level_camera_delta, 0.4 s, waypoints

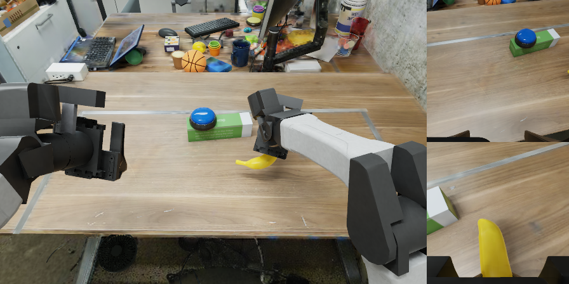R 163 576 500, 28 73 63, 92 -1 -39, 34. L -216 425 336, 16 66 74, 98 -1 -20, 74. Camera 649, 0 73 69, 100 0 0

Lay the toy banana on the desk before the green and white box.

R412511493501504500494 L500500500500500500499
